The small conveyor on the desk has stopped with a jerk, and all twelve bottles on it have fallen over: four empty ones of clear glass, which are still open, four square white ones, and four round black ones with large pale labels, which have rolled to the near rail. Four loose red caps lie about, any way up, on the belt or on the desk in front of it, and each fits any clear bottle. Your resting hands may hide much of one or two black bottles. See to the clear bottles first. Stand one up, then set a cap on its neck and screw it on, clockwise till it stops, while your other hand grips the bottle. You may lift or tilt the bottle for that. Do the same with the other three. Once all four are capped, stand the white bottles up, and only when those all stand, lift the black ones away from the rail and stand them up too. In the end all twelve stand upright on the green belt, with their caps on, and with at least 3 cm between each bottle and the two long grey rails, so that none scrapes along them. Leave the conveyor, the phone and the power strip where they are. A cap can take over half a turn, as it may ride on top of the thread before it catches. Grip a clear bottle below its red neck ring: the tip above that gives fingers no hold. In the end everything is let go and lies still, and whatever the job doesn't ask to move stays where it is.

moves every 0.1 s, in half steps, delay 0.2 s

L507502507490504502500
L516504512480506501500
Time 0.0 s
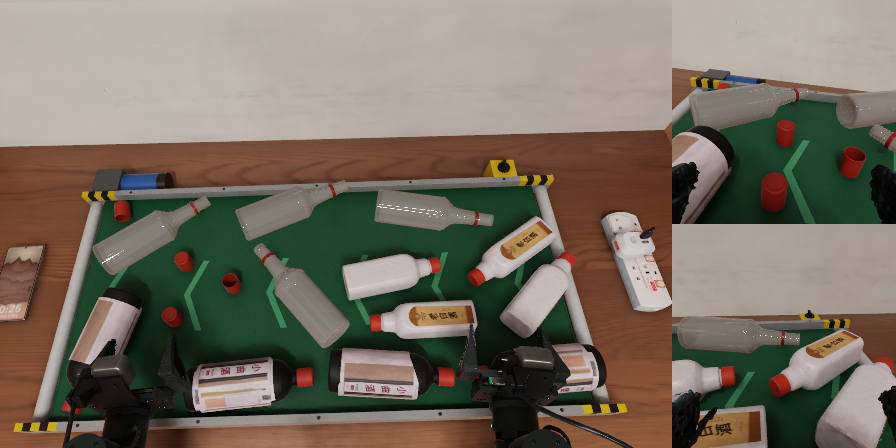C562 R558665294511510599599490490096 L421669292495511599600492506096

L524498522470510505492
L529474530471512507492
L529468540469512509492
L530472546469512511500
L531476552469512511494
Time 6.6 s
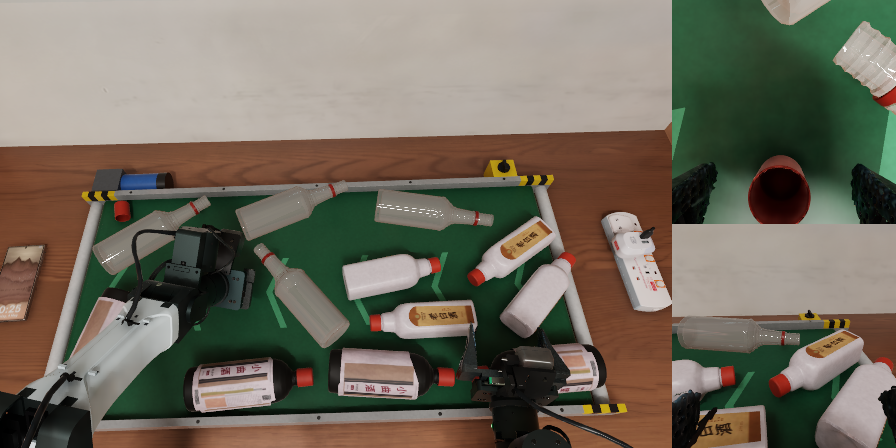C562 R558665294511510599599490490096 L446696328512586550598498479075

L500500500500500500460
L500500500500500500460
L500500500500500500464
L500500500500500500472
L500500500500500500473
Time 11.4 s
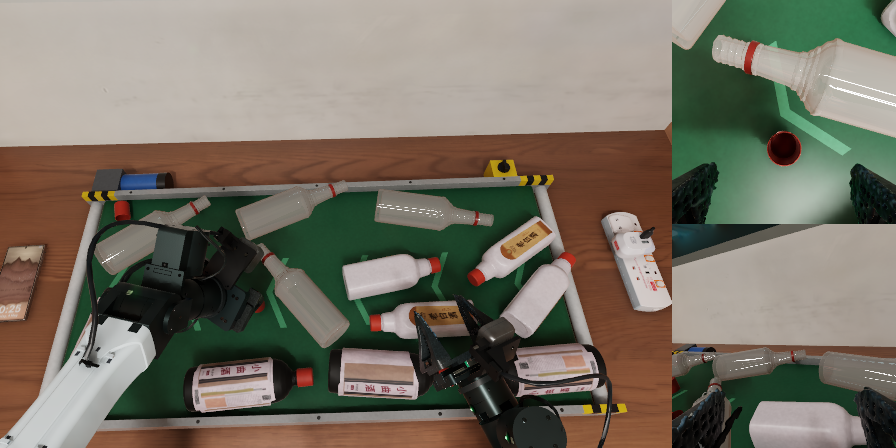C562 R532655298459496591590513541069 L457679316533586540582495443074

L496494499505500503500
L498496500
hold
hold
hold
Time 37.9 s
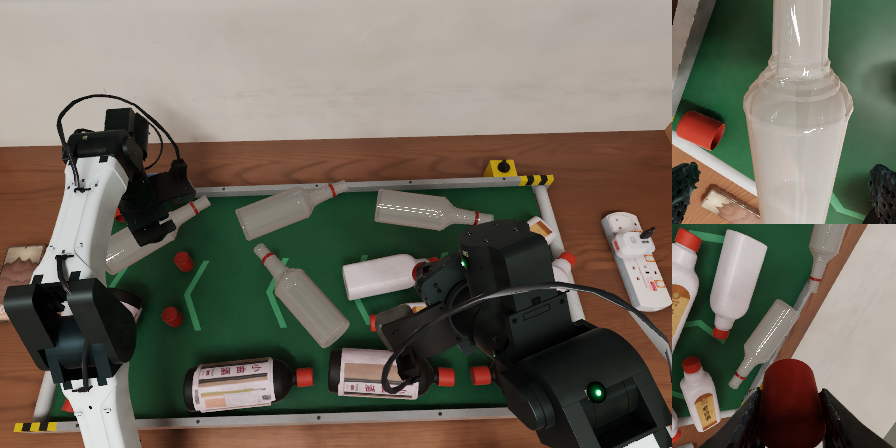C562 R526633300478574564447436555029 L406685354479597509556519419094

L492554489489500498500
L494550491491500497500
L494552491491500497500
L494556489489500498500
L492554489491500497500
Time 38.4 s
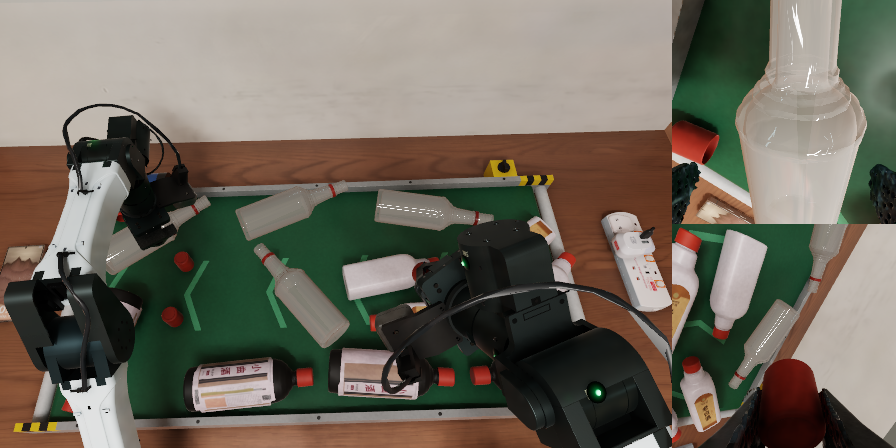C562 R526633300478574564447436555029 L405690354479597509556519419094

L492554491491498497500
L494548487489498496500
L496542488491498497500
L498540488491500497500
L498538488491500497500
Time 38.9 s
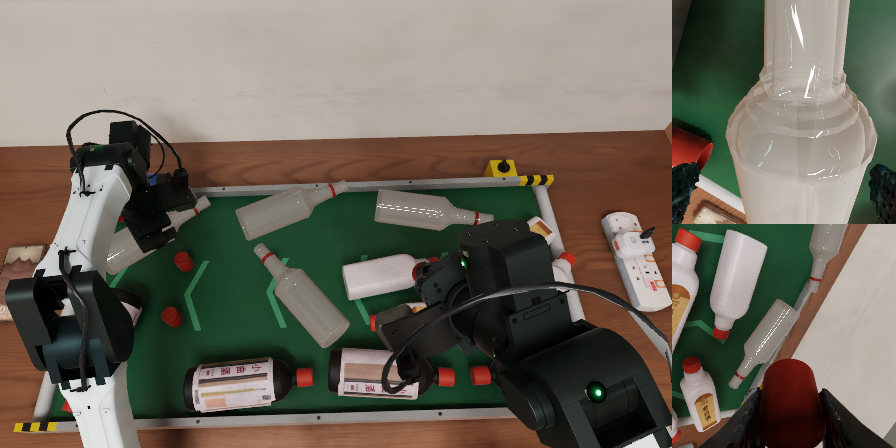C562 R526633300478574564447436555029 L404692354479597509556519419094

L498536488491500497500
L498534490491500497500
L499532492491500497500
L499524494493500497500
L499512496
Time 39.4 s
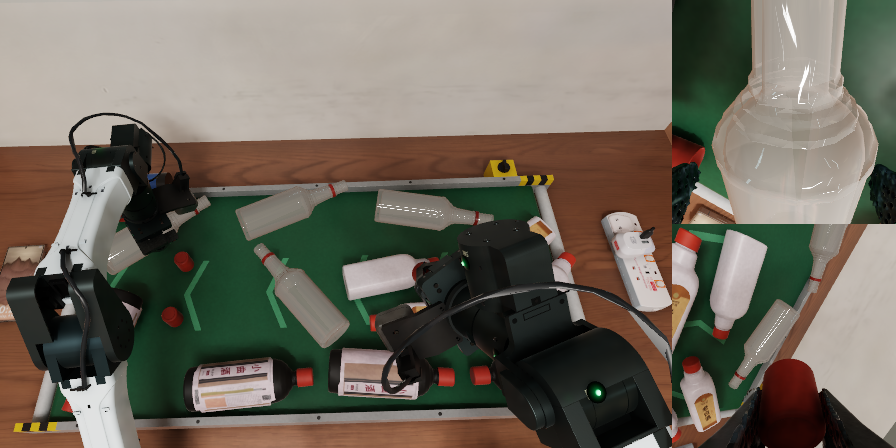C562 R526633300478574564447436555029 L404695354480598507556517419094

hold
hold
hold
hold
L500498498500500500460
L502498500500500500460
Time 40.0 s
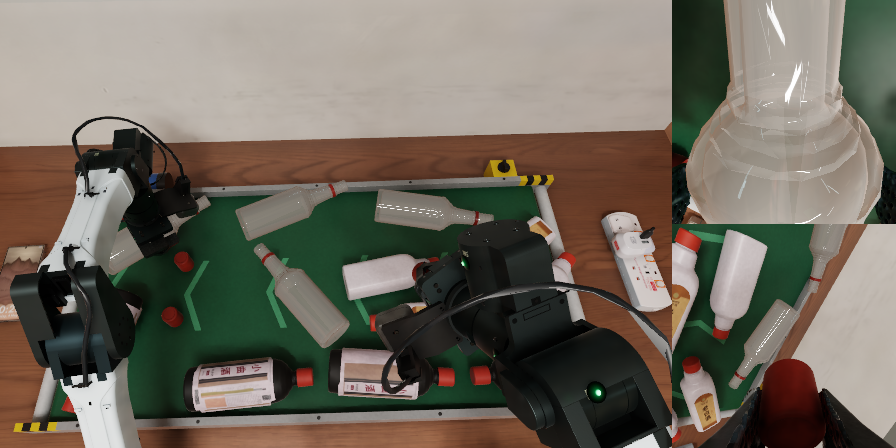C562 R526633300478574564447436555029 L404698353481598505556515419094

L502498498500500500460
L500496500500500502460
L500498500500500502460
L500498500500500502460
L498464498
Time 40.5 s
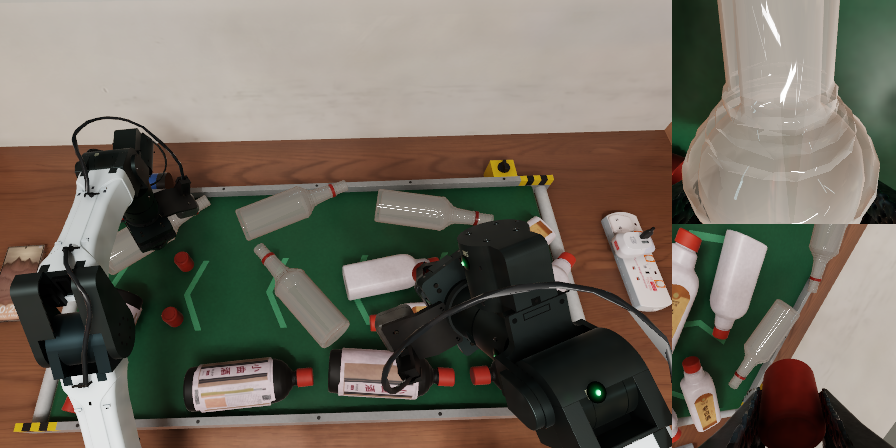C562 R526633300478574564447436555029 L404698353481598505556515419067

L498432498
L505396507512498496490
L513370528531496491490
L524366533544494483490
L535362525548492474490
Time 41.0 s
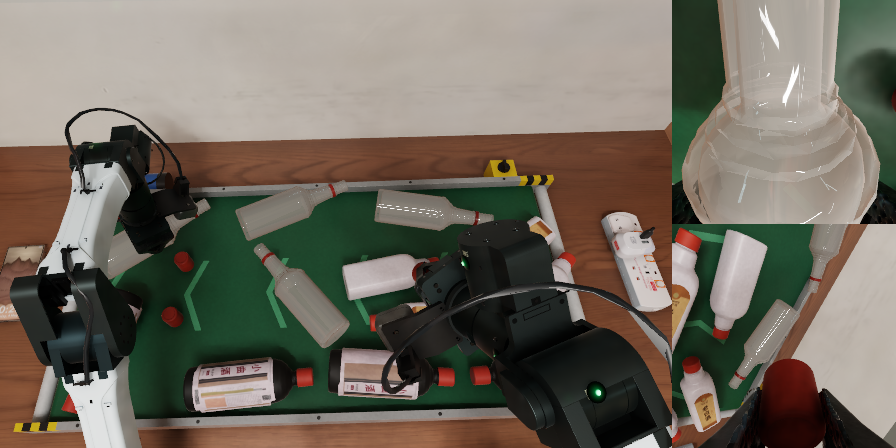C562 R526633300478574564447436555029 L405693350485599499557508418067

L541354517554488471490
L547358512555488466490
L551374504553488465490
L555388499549488463490
L556394495546488462490
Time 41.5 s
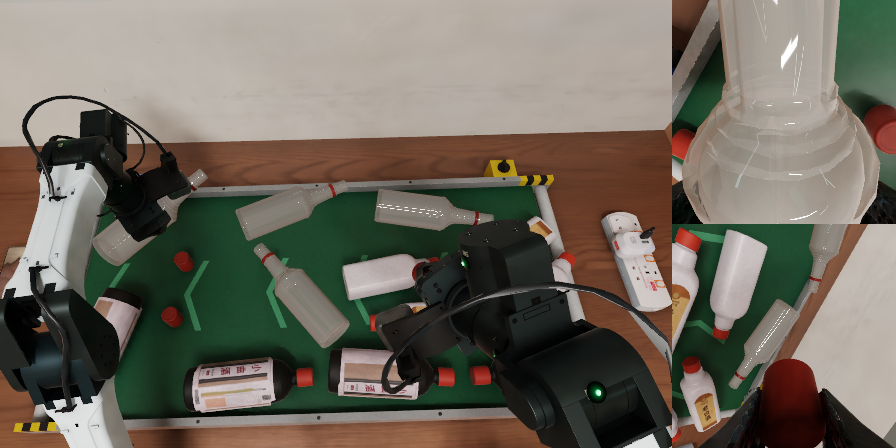C562 R526633300478574564447436555029 L411679353501598521562516423067

L556392493546490460490
L557392488548490460490
L557390486548490458490
L560394480548492458490
L559400476545492456490
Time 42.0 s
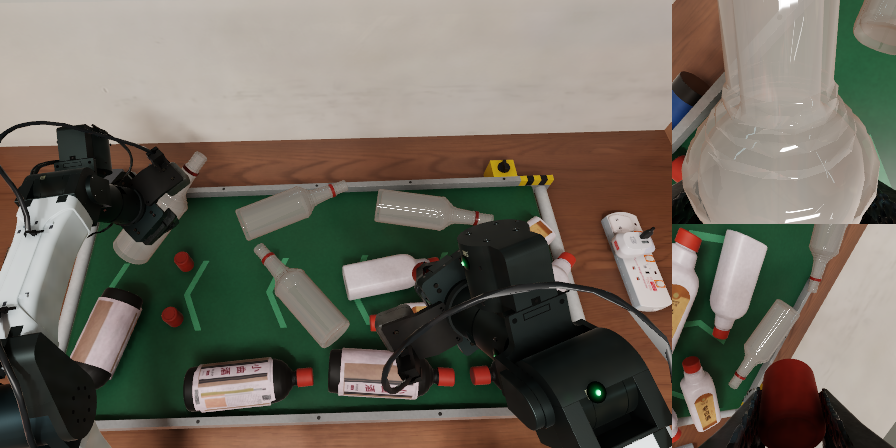C562 R526633300478574564447436555029 L419671351519588544571518432067

L562408469545494456490
L565412467543496454490
L566420461541496455490
L566424457541498453490
L564430449541498453490
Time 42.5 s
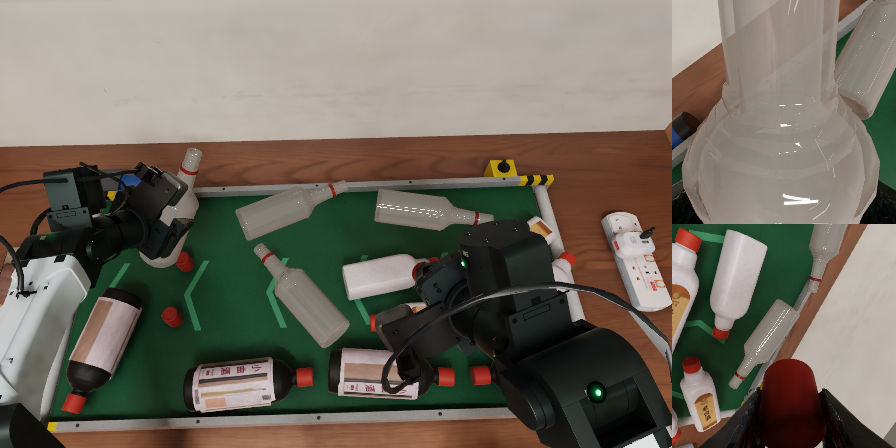C562 R526633300478574564447436555029 L428665346534568565579517441067

L564436445539500453490
L565444438537500453490
L562452435536502451490
L556470434533502454490
L550488437529502457490
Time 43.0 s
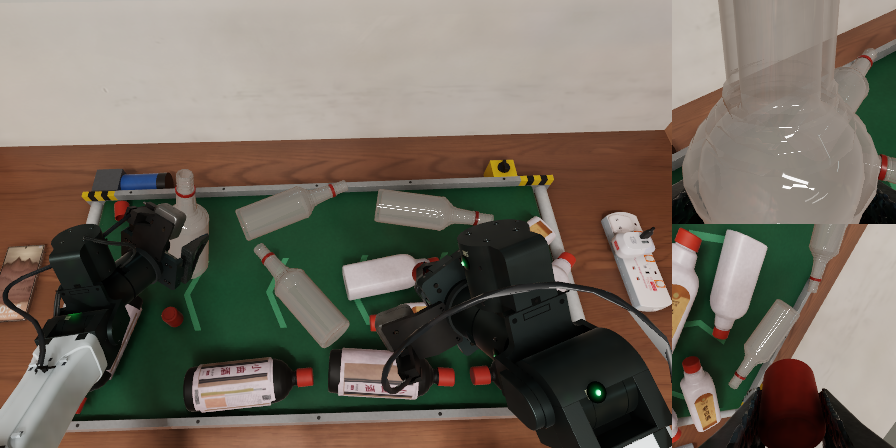C562 R526633300478574564447436555029 L436663337544538581585512449067

L537512455519502466490
L524524474510502476490
L513524492504502485490
L512522498502502489490
L511506502509502492490
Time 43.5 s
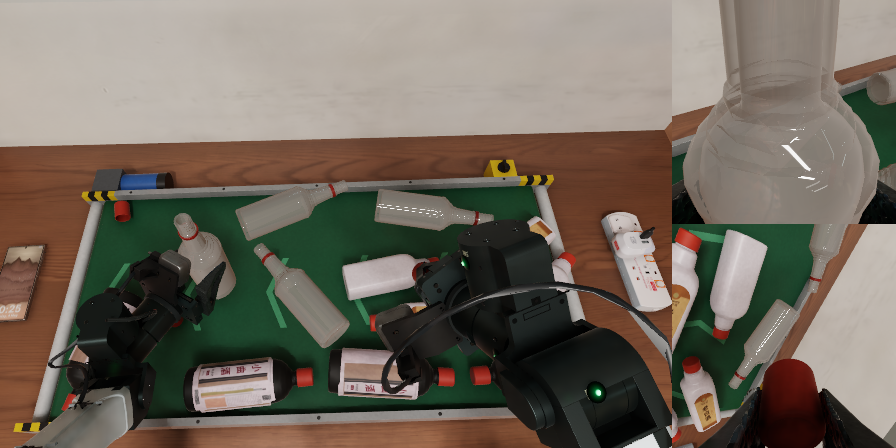C562 R526633300478574564447436555029 L442670327549517586587502450067

L511500504509502494490
L511494502508502497490
L511488502510502496490
L509488505510502498490
L509492505508502497490
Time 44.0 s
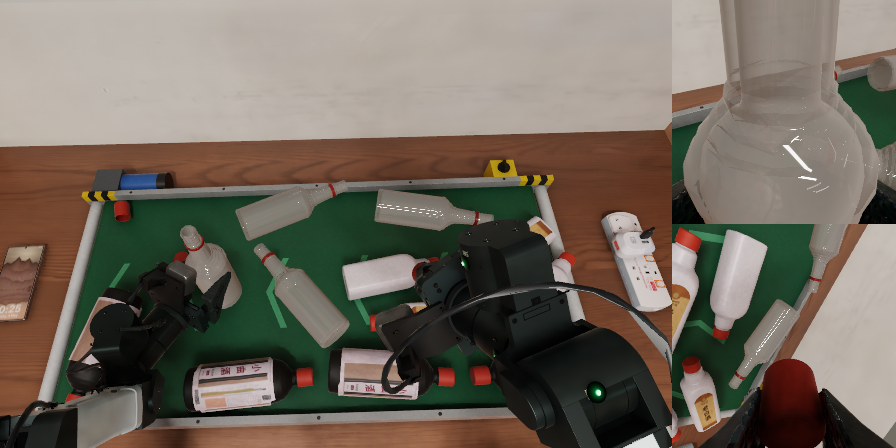C562 R526633300478574564447436555029 L442677326549517586587499450067

L509498503506502497490
L507504503
L507508503
L504510501
L504508501
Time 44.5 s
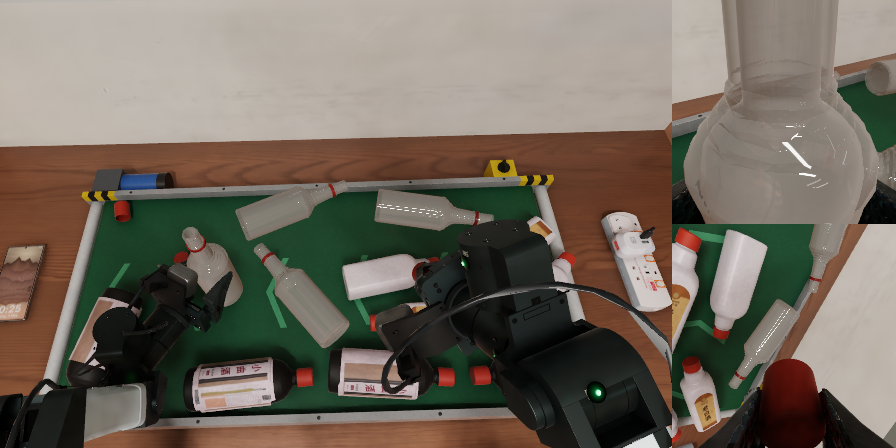C562 R526633300478574564447436555029 L443677327550512585586502449067

L504510499
L504508499
L504508499
L504508499
L504508499
L504508499
L504508499
R476486492500490498490 L500478500498500500490
R453472486499480496490 L498448500500500500490
R456472491502482498490 L498444500
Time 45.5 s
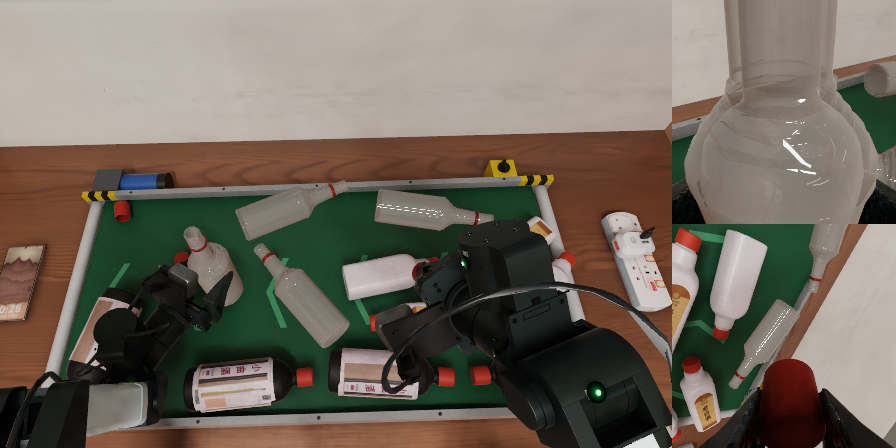C562 R525633300478574563446436555029 L443677327551512585586502449067

R452466490504480497490 L510424498515504506490
R442464483501474496490 L520400497522508511490
R439460484503472495490 L522386498526508512490
R435460485503472495490 L531378501540510520490
R430462481503470493490 L533376503549512526490
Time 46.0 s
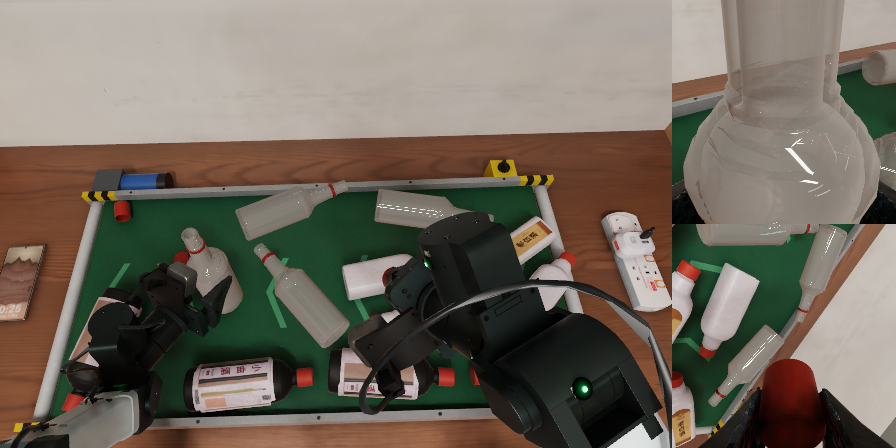C562 R515628296469576558436439547029 L443677324550522584586497449067

R433464485503470493490 L531384503549512528490
R431468485505470493490 L531392501550510530490
R426472484505468495490 L530396499550510532490
R428474482503470495490 L530400497548510531490
R427490488503472495490 L530404495550510530490
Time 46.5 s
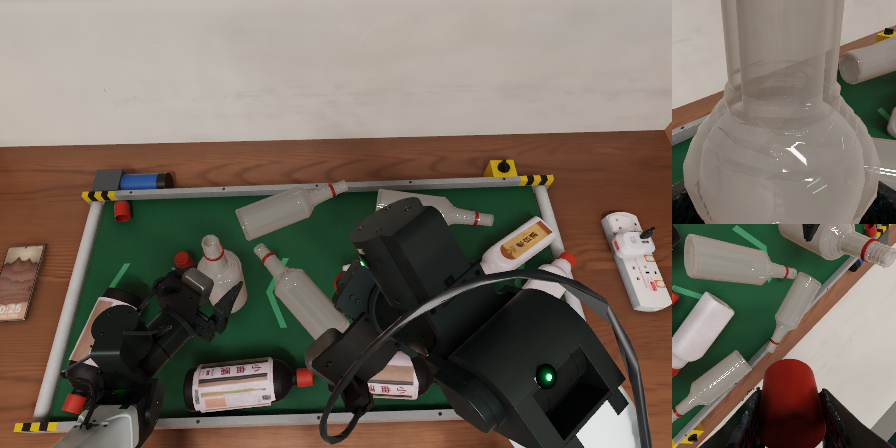C562 R500621293461577551426441531029 L450670320555521581581513442067

R428500496503474495490 L529408493550510530490
R435508499503478495490 L527412493547508529490
R456504501504484497490 L518420497540506520490
R471508507502492502490 L515424495539506518490
R480510513 L517428493537506518490
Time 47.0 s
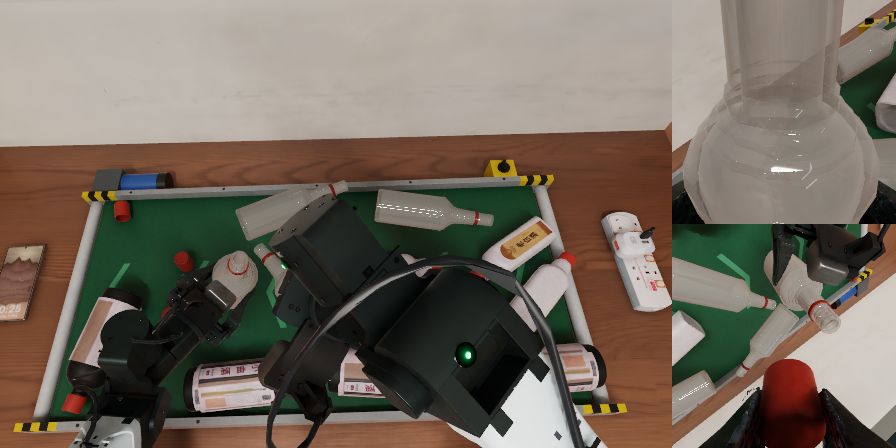C562 R487621291456579543419445518029 L457666317558520579571534439067

R484520513 L521428490537506518490
R489530510498500498490 L519430491535506516490
R491524508 L513434494533504513490
R495516505 L511436494533502513490
R498510502 L513436494533502513490
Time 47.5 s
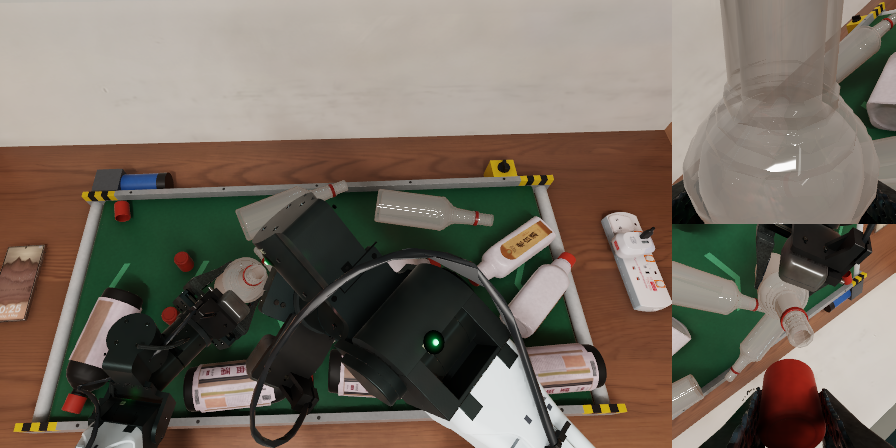C562 R483623294455577544419444515029 L461664315561519577564546438067

R498508502 L513436492533504513490
R498508502 L513438492530504511490
R498506502 L507440495528502508490
R498506502 L504440497527502504490
R500506500 L502440500525500502490
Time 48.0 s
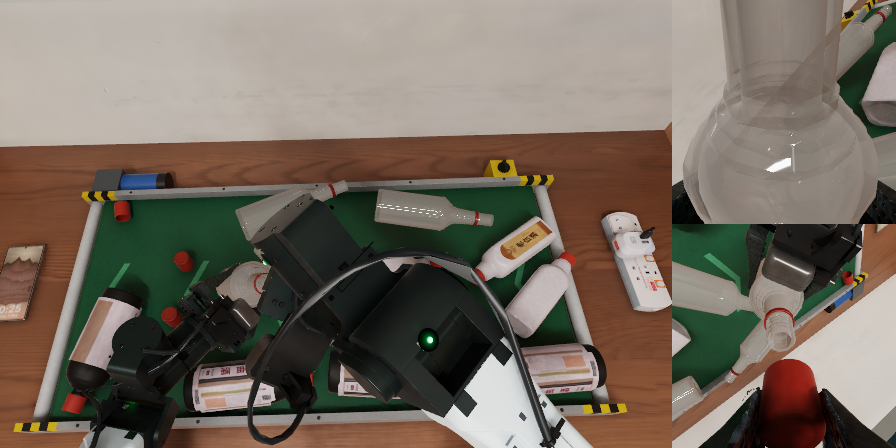C562 R483624294455577544419444515029 L463663313561520576558554439067

R500506500 L502442500522500500490
L502440500522500500490
L500440500522500498490
L500448500520500499490
L502464502514500498490
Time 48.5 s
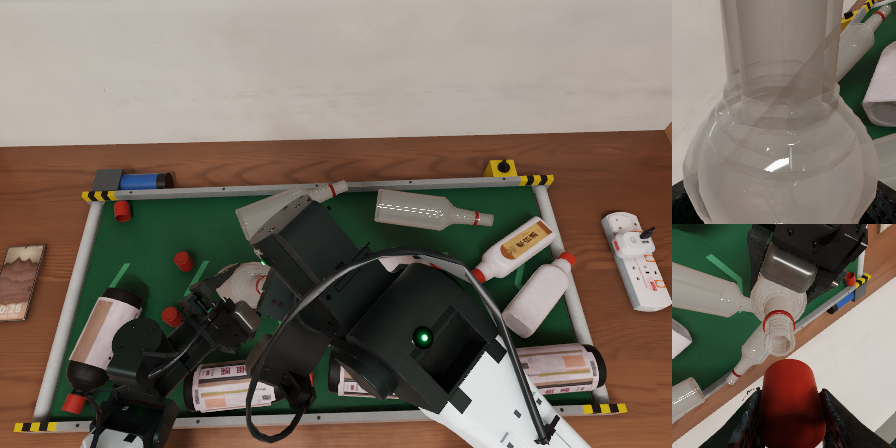C562 R483625294455578544418444516029 L464661313561518577557558441067

L503478504508500499490
L501486504
L501486504
L501486504
L499488504
L501488504
L500490502
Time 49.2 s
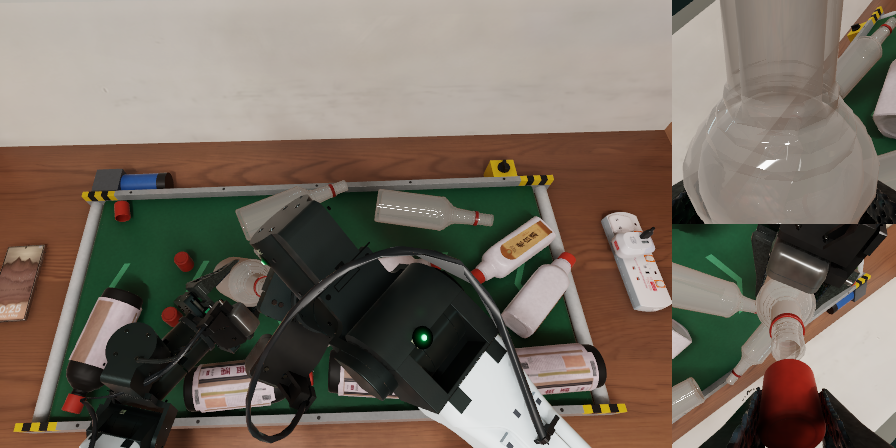C562 R482625294455578544418444516029 L464657313561513578557561445067

L500492502
L500496502
hold
hold
hold
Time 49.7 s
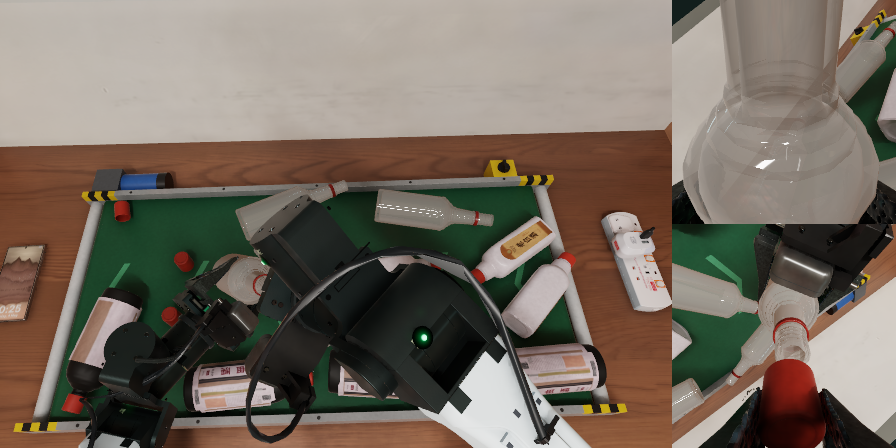C562 R482625294455578544419444515029 L464656313562512578557561446067

hold
R496500499
R490504500
R488508498
R488510498
R491508495
R494506499
R496504499
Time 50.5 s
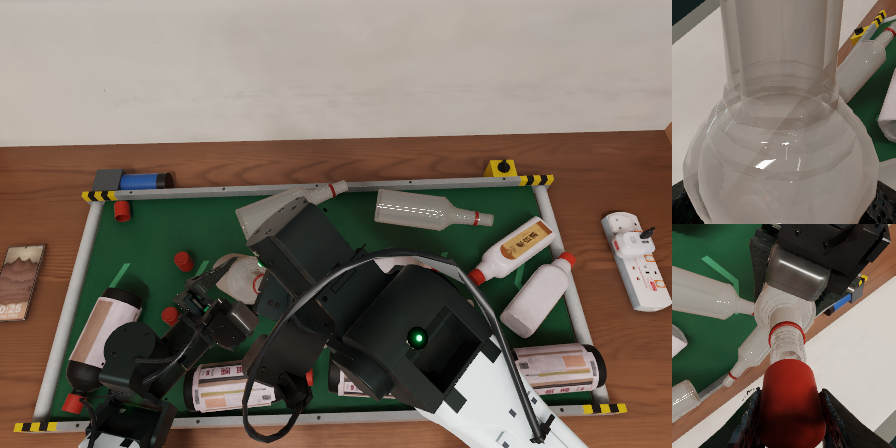C562 R481626294454577544419443515029 L464656313562512578557562446067

R496504499
R496504499
R496504499
R498504500
R498504502
R498504502
R498504502
R498504502
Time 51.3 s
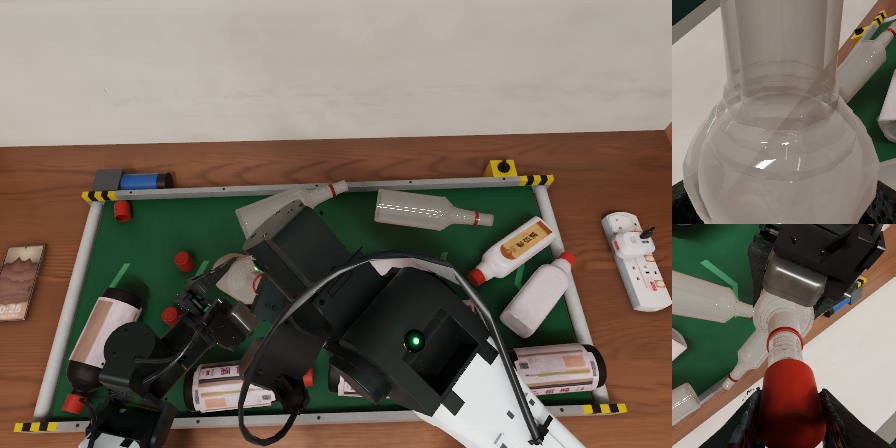C562 R481626293454577543419443515029 L464656313562512578557562446067

R498504502
R500504502
R498504502
R498504502
R498504502
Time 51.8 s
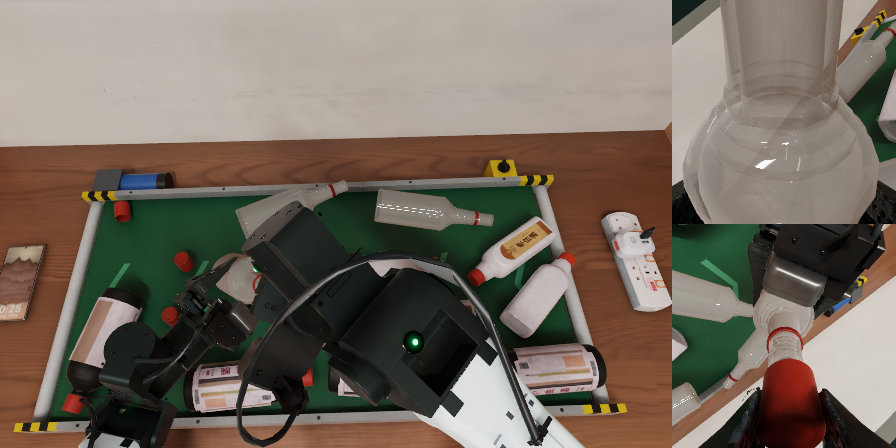C562 R480626293454577544419443515029 L464656313562512578557562446067

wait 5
R503502504
R503506508
R500512510
R498516511
R497514509
R497514507
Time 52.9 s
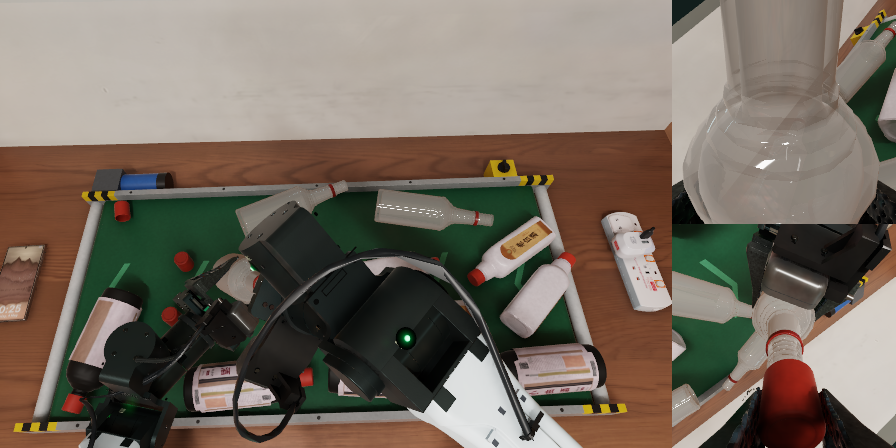C562 R480627294454577544419443515029 L464656313561512578557561446067

R495514507
R497510507
R497512507
R495514509
R497510507
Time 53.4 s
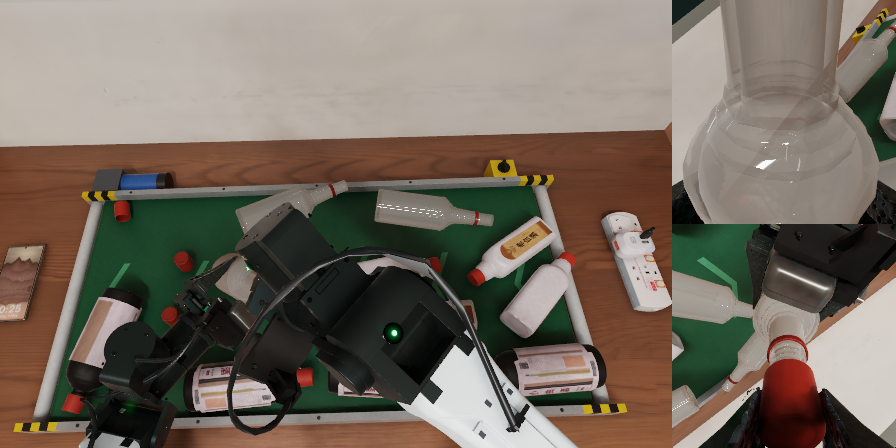C562 R479630296455577544419444516029 L464656313561512578557562446067

R501506504
hold
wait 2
R497512507
R489522510
R491518508
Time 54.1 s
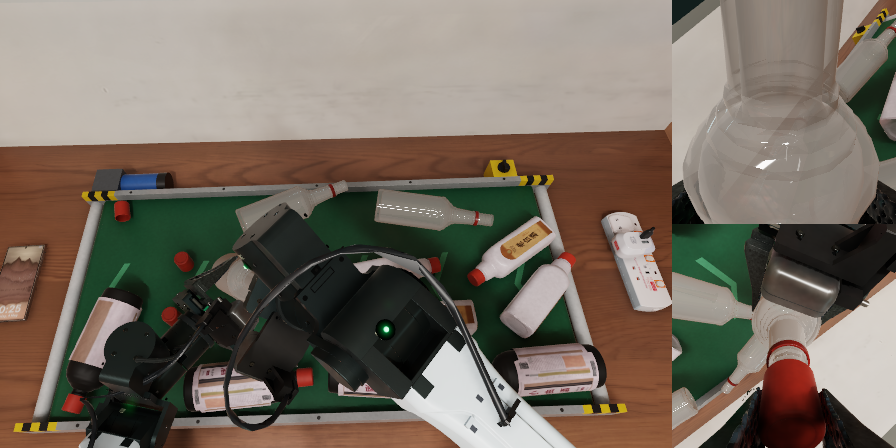C562 R478631297455577544419444516029 L464656313561512578557562446067

R491518508
R491518510
R489522510
R491522506 L503496495
R489524506 L507496495
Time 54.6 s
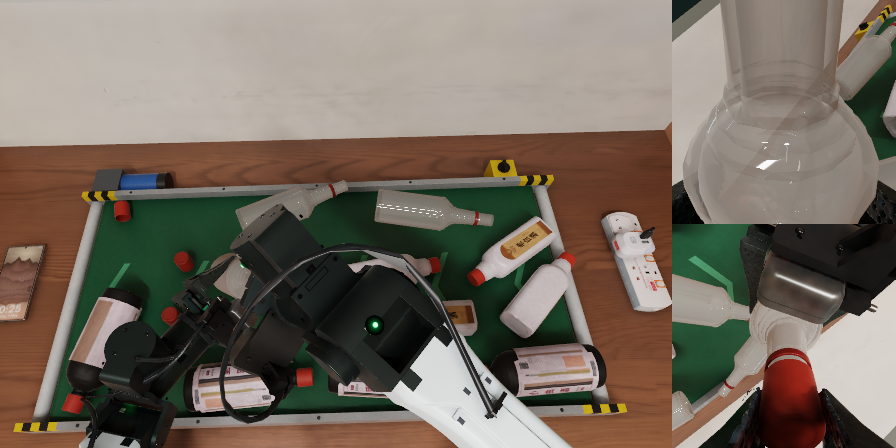C562 R476634299454577545419443515029 L463656314559513579558561447067

R489528508 L509494492502506500490
R487532508 L509492492502506500490
R485536509 L511492492502506500490
R485534509495496497490 L513488492504508499490
R487530506476530514490 L513486492506508499490
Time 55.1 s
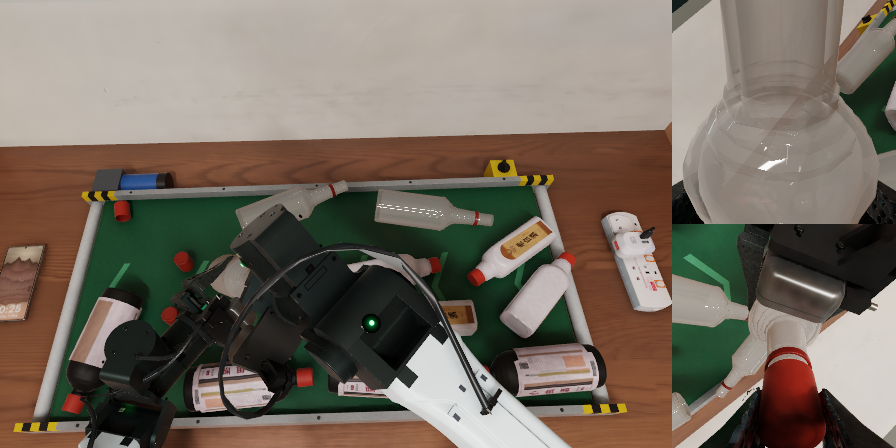C562 R475635300454576546420442515029 L462658314558514580559561447067

R489530506455562532490 L515486491506510499490
R491530506437590547490 L516486489506510497490
R491530506428604557490 L516486489506510497490
R491528506425610559490 L516486489504510497490
R490528504423614560490 L516490489504510497490
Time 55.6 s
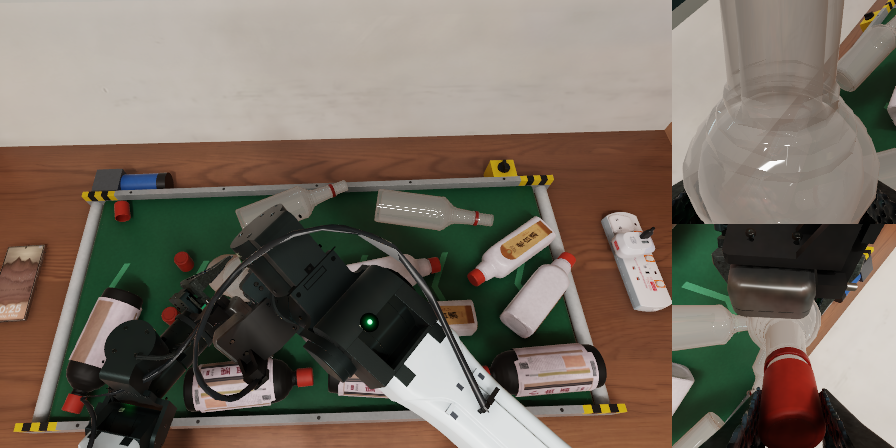C562 R475635300455576546438436545029 L461658314557514581559561447067

R490526504423616562490 L514490489502510498490
R493524505423618562490 L514492489502508498490
R493524505421618562490 L514492489501508496490
R493522507423620563490 L515490491501508496490
R493522507423620563490 L514492489499508496490
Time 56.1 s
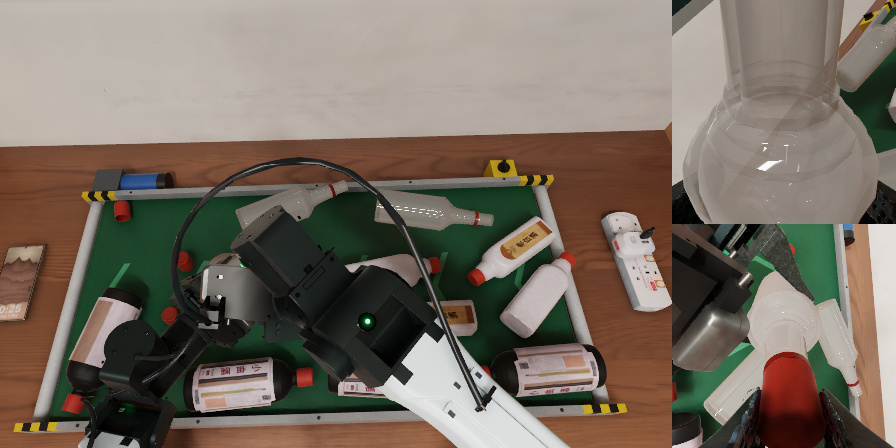C562 R474635300456578544509455589029 L462657314557514581558563448067

R493522507421620562490 L514492489499508496490
R491522508421622564490 L513492492499508494490
R491520508421624564490 L513488492501508494490
R500500500500500500490 L509486494503504495490
R500500500500500500490 L506486497
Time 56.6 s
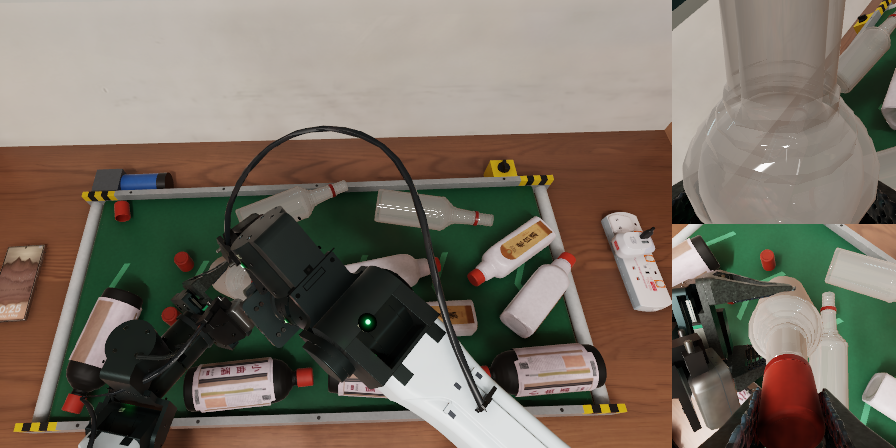C562 R474635300456580541573506568029 L463658314559515579557561446067

R500502500503492495490 L504484497
R498504502 L504488497
R498504502 L504490497
R498504502 L504490497
R498506502 L504490497
R498506502 L504492497
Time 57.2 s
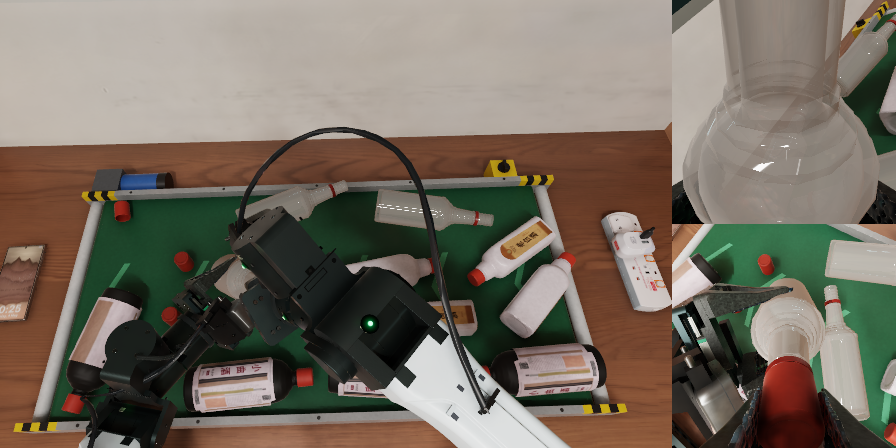C562 R474634300455580540577511563028 L463657314560514579557561446067

R498506502 L502492498
R495510505503494495490 L502492498
R493514507509486490490 L502492498
R493514507488520510490 L502494498
R495516505462556529490 L504494497
R495518505441590546490 L503496495
R500500500500500500490 L503496495
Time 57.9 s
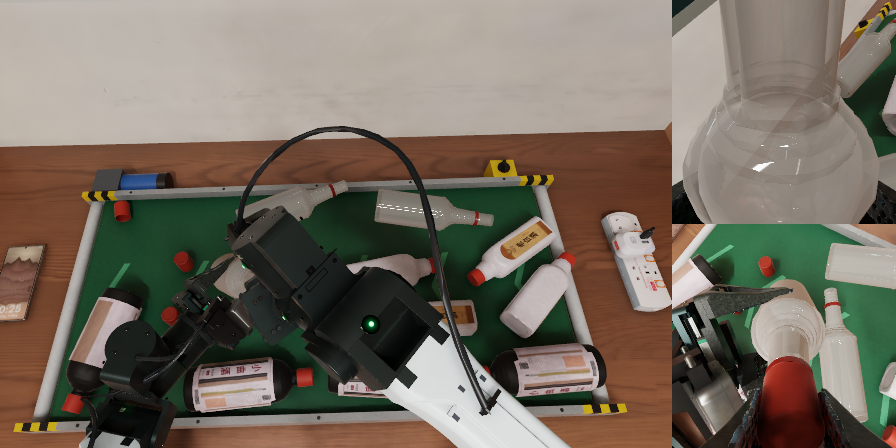C562 R474634300455579541578513562028 L463657314560513579558561446067

R500500500500500500490 L498492500
R500502500503492495490 L496492501
R500506500
R498506502
R498506502
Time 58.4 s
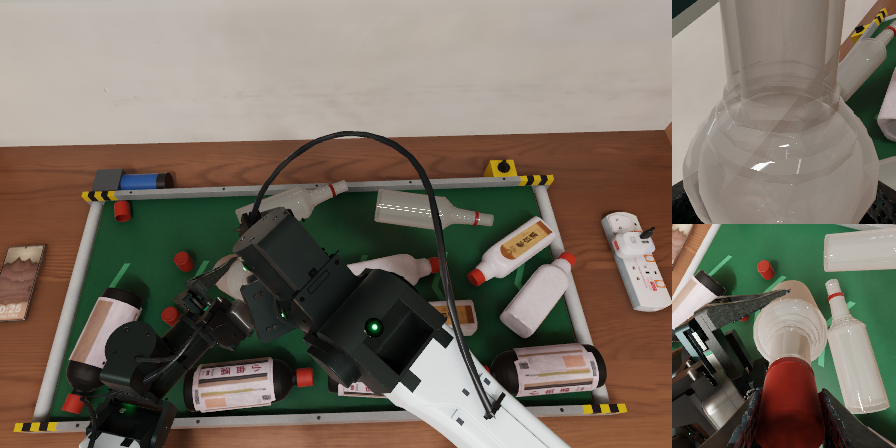C562 R474633300454579541583521552029 L464656313561513578558560445067

R498506502
R500508502
R500508502
R500508502
R511490492
R523470482
R522472484500500498516 L498504502
R513478492502500500516 L493512507
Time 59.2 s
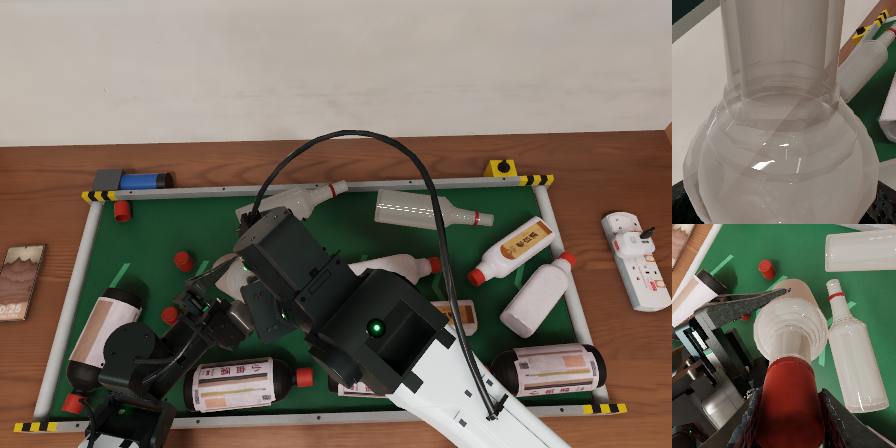C562 R474632299454579540582521553029 L464655313562511578558561446067

R510484496504500499514 L488516512494494503490
R508480499 L484524515490490504490
R508480499 L484524515490488502490
R508480499 L486520514492490501490
R506480501507500503500 L488516512494490501490
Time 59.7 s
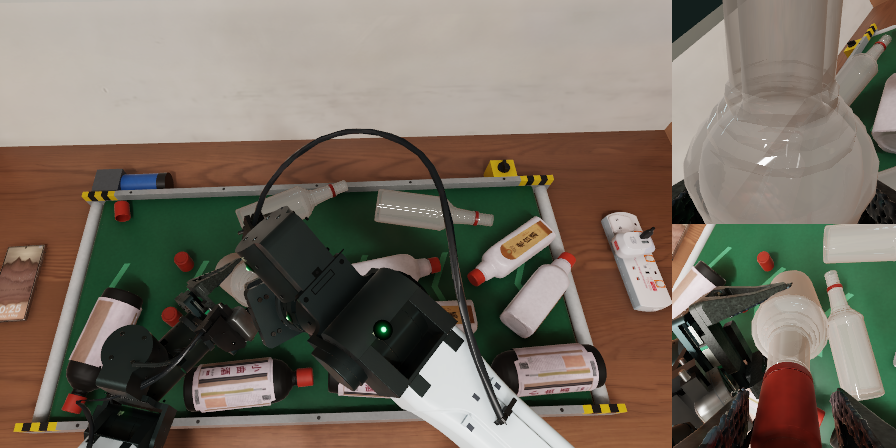C562 R476632298455581538582521553043 L466654311565509575555563445067

R506480501505500503500 L491512510494494501490
R518462487 L493506505
R530442475 L496502503
R541428469502500500500 L482496525494494491490
R546424470502498498500 L465494546489488484490
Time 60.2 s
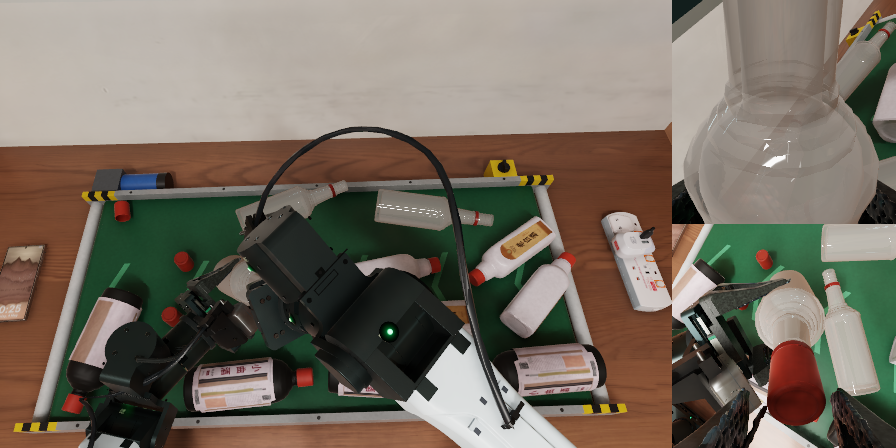C562 R478629296456581538583520553043 L465656312563513577556562445066

R530450485 L472496537491492485490
R505506517499496492500 L472496537489492482490
R492560540489494482500 L470496541488494478490
R488584551484492474500 L464496553486492474490
R480596552481490473507 L464498553483492472490
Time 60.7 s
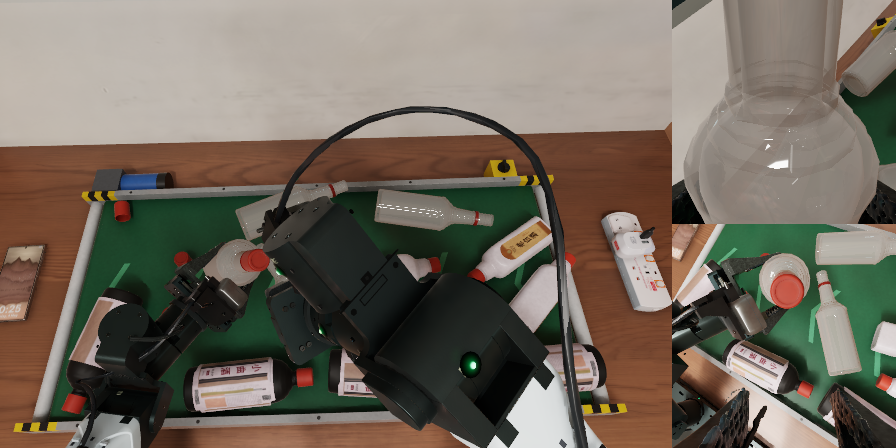C562 R485618292456581539582518554043 L458656321556513582565555447066

R478592550484488476507 L468500550483494472490
R480588548485488480500 L466498552485494472490
R484566535488490486500 L479498534488498478490
R484566535488492488517 L479500534488498476490
R480570540490492488517 L476502540488498476490
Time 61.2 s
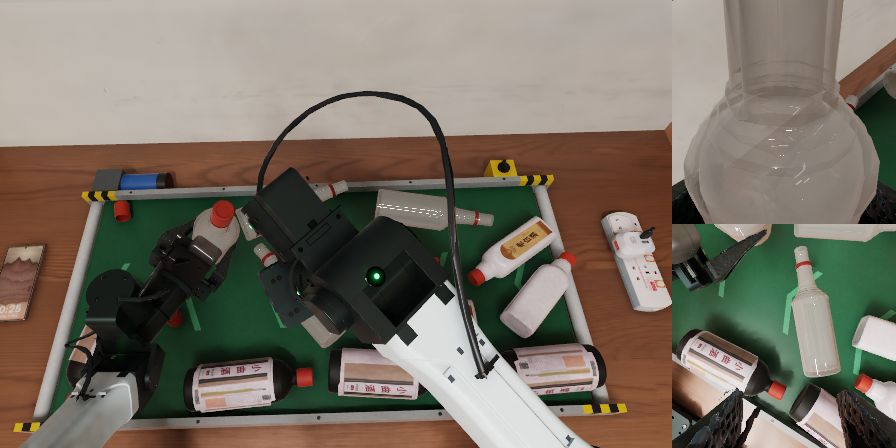C562 R483634302470591530582508557050 L448657334549513586577540450066

R482586548487492484508 L466506552485494472490
R484574539488492488500 L476504537488496478490
R484576537488492488516 L478506536490496475490
R484576539490492489516 L475508543490496475490
R481588546489492486508 L464514553487492472490
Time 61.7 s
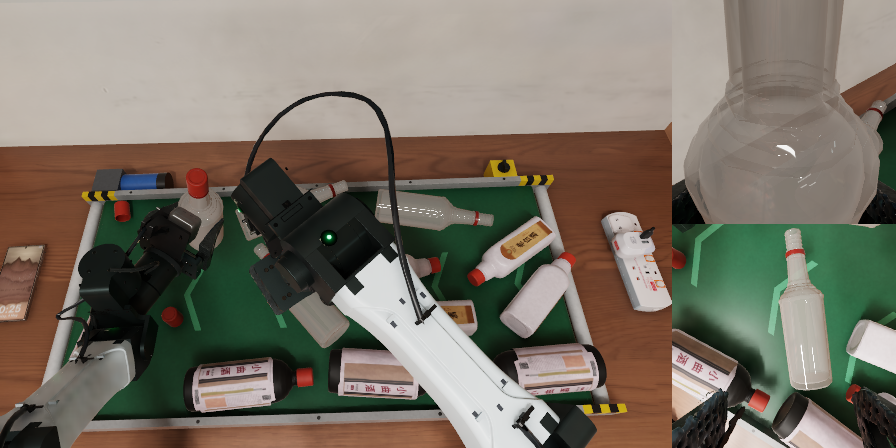C562 R480646308478595524580503560070 L441658343545513588584526453066

R488578535488494488500 L474514537488494478490
R490580536490494488514 L480522536490496475490
R490580540492494487513 L481530544490494475490
R489588544492494487506 L476540551487492474490
R493576534490496488500 L483534531488494478490
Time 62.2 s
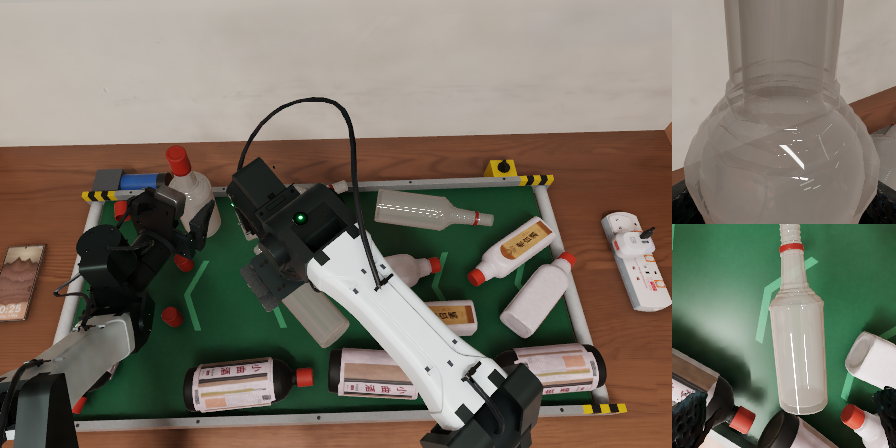C562 R478658314484597519577500564092 L435661353541513590590513458066

R499568529492498489500 L492536513493498485490
R498558527494498491500 L497534505498500490490
R500556526494498491500 L498544500497500494490
R500560526492498491500 L499550496495500495490
R502552522493500493500 L501540492495500495490
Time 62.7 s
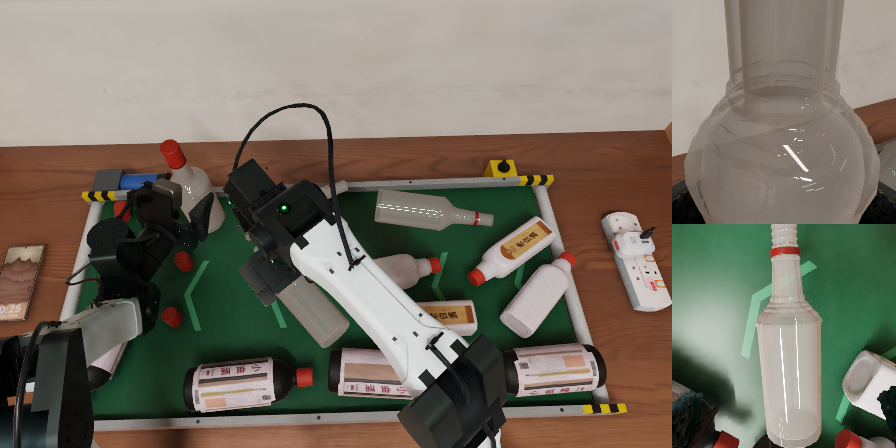C562 R476668319489598515575498566095 L432668359539512591592503460066

R502540514495500495500 L502538489493502495490
R504530510 L504538487493502495490
R501528508 L506542487493502497490
R503528508 L506542487491502497490
R503528508 L508544485491502495490
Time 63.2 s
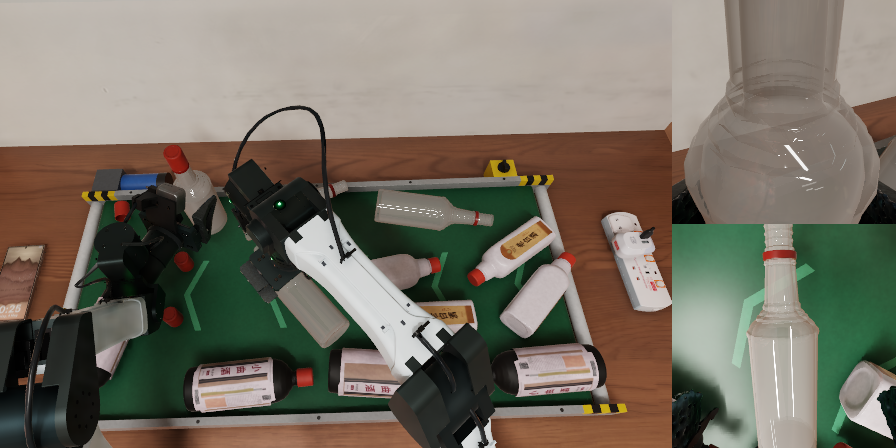C562 R476672322491599514574497567095 L432672361539510592592503461066

R503526506495502497500 L510544484491502497490
R504522501495502497500 L509540482491502497490
R502514500 L509536482491502495490
R502506498 L509530482491502497490
R502504498 L509530480491502495490
